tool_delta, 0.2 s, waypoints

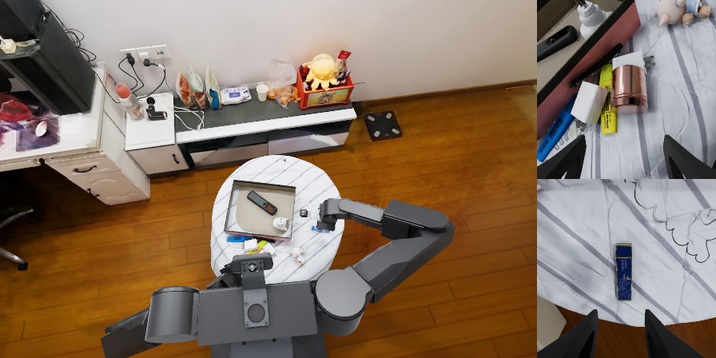R 213 1136 341, -1 100 0, 15 0 99, 37. L -102 1160 171, 52 60 60, 53 32 -79, 62. Camera 1238, -1 90 43, 100 1 0

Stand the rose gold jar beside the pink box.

R500500500500500500499 L499506518499500498502
